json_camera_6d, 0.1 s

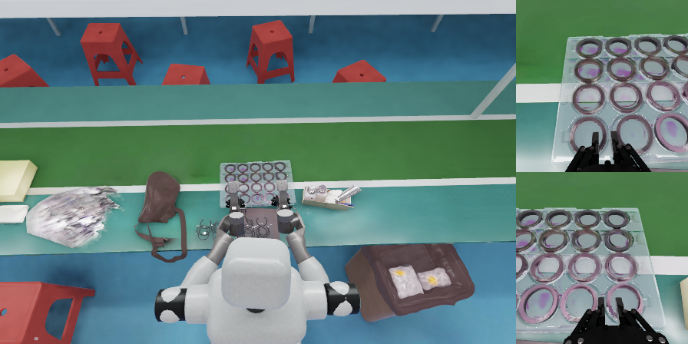R 104 122 1488, -5 -31 95, 100 -4 4, 15. L -109 133 1480, -5 -31 95, 100 -4 4, 16. Camera 1359, 1 -53 -85
{"right": {"position": [0.104, 0.122, 1.488], "rotation": [-0.027, -0.951, -0.309, 0.999, -0.040, 0.037], "gripper": 0.015}, "left": {"position": [-0.109, 0.133, 1.480], "rotation": [-0.029, -0.951, -0.308, 0.998, -0.043, 0.038], "gripper": 0.016}}

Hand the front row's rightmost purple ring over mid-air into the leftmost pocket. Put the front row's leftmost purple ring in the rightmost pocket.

{"right": {"position": [0.104, 0.124, 1.495], "rotation": [-0.027, -0.952, -0.304, 0.998, -0.040, 0.039], "gripper": 0.015}, "left": {"position": [-0.112, 0.134, 1.486], "rotation": [-0.028, -0.952, -0.304, 0.998, -0.042, 0.040], "gripper": 0.016}}
